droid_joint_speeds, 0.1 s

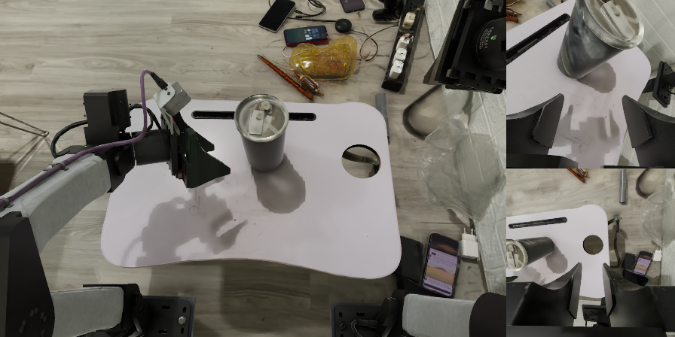R joints -10 85 96 -65 -11 3, 338 -256 533, 60 9 -80, -10 -98 -19, 30. L joints 2 84 37 -3 64 15, 285 92 365, 32 -89 -33, -75 -45 49, 87. Camera 9 -9 956, 39 5 -92, 3 -100 -4

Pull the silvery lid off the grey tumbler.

[0.03, -0.03, -0.39, 0.57, -0.19, 0.34, 0.67, 0.02, 0.06, 0.03, -0.02, 0.05, -0.34, 0.00]
